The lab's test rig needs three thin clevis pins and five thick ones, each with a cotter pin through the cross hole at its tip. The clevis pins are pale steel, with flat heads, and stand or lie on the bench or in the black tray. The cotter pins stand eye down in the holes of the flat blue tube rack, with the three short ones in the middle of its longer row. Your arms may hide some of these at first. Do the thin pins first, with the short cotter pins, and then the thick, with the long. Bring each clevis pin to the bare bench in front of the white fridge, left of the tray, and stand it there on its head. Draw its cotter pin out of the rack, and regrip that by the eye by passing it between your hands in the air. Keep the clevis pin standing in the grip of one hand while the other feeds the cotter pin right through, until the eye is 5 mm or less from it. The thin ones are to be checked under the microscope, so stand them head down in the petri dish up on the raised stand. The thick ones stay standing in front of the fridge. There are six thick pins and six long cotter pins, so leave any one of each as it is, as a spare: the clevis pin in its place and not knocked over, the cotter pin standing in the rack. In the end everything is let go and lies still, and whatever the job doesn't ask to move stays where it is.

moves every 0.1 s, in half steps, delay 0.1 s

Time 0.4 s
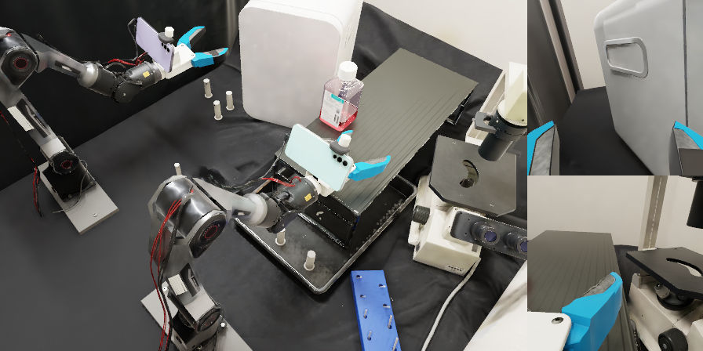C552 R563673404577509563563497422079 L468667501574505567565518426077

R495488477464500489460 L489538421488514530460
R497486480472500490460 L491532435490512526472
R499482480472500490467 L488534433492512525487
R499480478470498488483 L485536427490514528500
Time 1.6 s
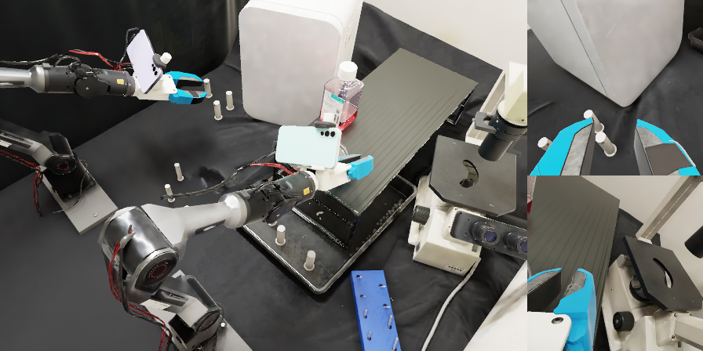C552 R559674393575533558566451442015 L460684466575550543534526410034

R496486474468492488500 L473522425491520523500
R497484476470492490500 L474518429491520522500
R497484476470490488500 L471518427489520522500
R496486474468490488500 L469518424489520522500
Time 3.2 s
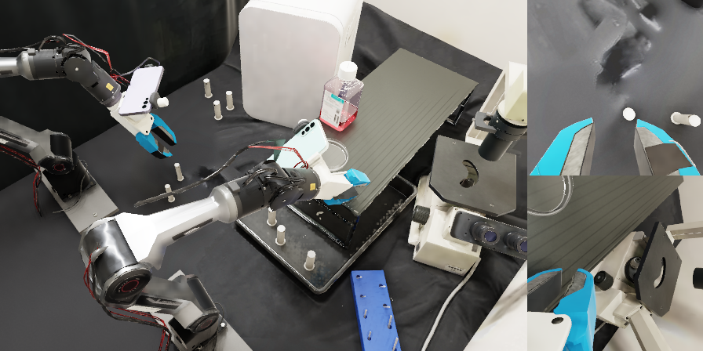C552 R555676375565561545564424510015 L441703426542591498487504401034

R496500448454476489500 L497528480493508519500
R496502446454476489500 L498516488496504513500
R498504444454476489500 L497506492497502507500
R500504441454474489500 L497502492
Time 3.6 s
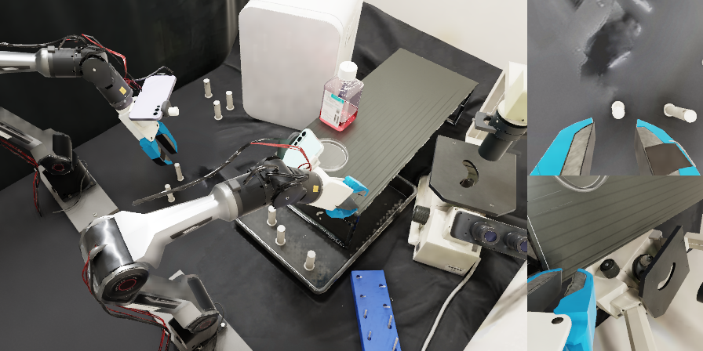C552 R554678367562569538558428537015 L441707424536593495484501401034

R502504441454474489500 L495500495
R501506439454474487500 L495500495
R503508437454474487500 L497500492
R504510433454474487500 L497500494
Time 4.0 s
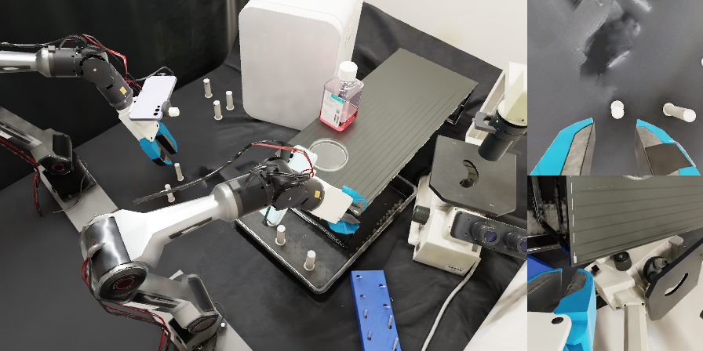C552 R554680359560574530548437561015 L440707424535593495484500401034

R502518429452474489500 L499500496
R501524425450474489500
R501526423450476491500
R501526423450476491500
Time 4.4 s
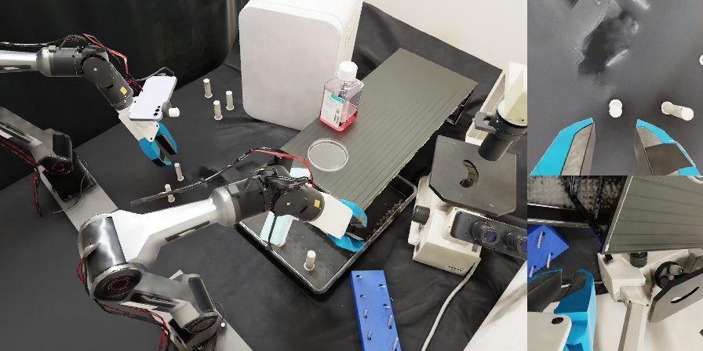C552 R554684349560577520535452581015 L440707424535594494483500401034

R503526423452476491500
R503528423452474493500
R505526424452474493500
R508524428453474495500
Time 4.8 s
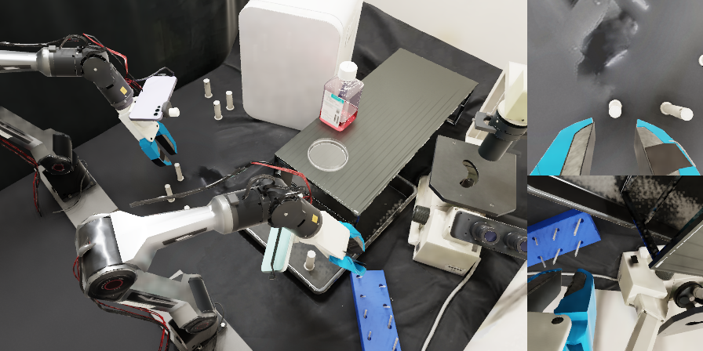C552 R554690338560580508522474594015 L440707424535594494483500401034

R508524428453474497500
R510526428451474499500
R510532428452474501500
R510536432456474502500
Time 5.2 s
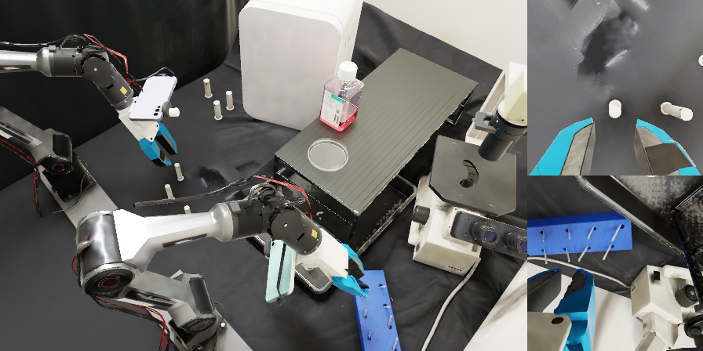C552 R554694327559580497508498600015 L440707424535594494483500401034

R509536438460476506500
R508524456470482504500
R509520466476486503500
R508520471480490503500
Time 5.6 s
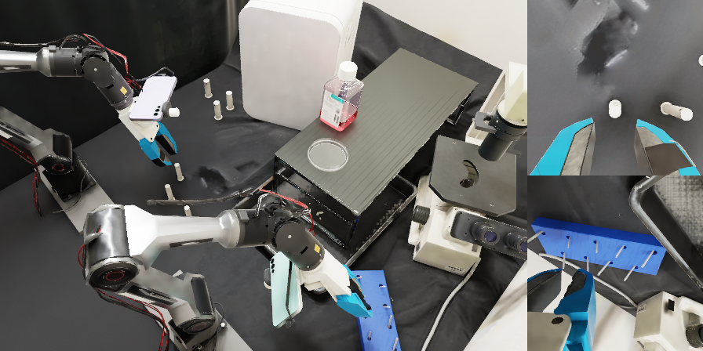C552 R555700320558581489498515599015 L440707424535594494483500401034

R508520473482490503500
R506518475486492502500
R507516481490492501500
R508514485492494501500
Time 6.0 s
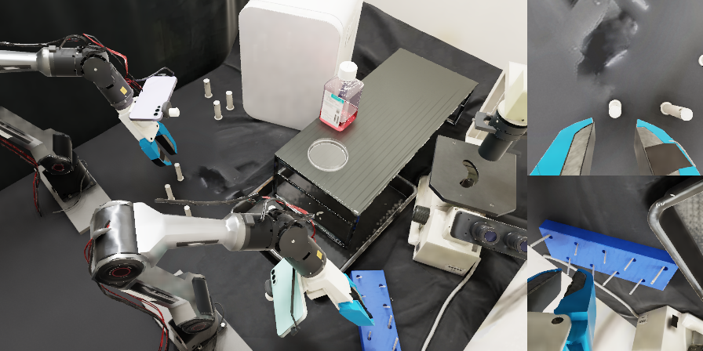C552 R555703317557581486494521598015 L440707424535594494483500401034

R506514487492496501500
R506514487492496501500
R506514487494496501500
R505510489
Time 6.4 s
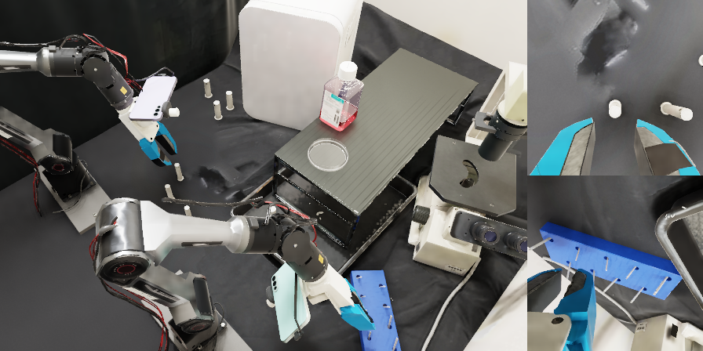C552 R556706316556581485491523597015 L440707424535594494483500401034

R503504492
R503500493
R503500493
R503500493
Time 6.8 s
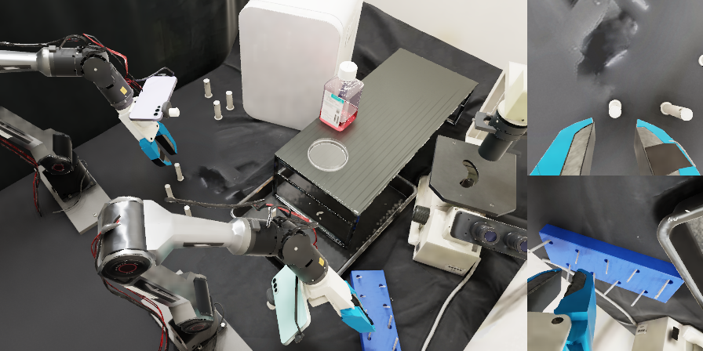C552 R556706315556581485491523597015 L440707424535594494483500401034

R503500495
R501500496
hold
hold
hold
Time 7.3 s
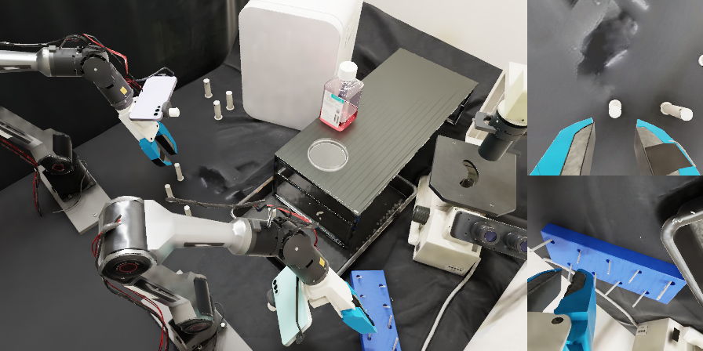C552 R556706315556581485491524597015 L440707424535594494483500401034

hold
R502504498504504499500 L504512499
R503508495506504501500 L506522497
R505516491512508500500 L512538496
R505520493516510502500 L516546498
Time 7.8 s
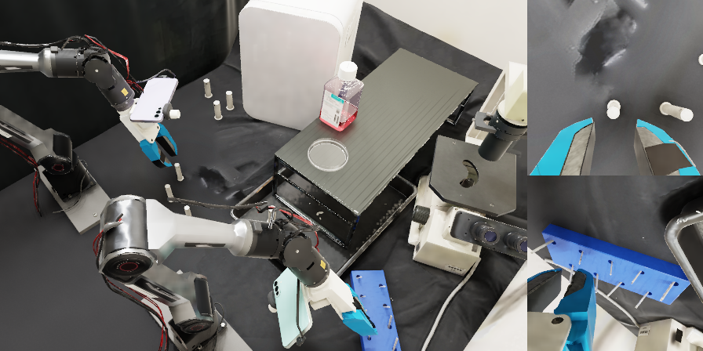C552 R557707313556582485492523597015 L441709423534594493482499402034

R506516497516508502500 L516538500
R508518499512506500500 L514528502
R512520500510504501500 L512522502
R514520500508504499500 L510520503
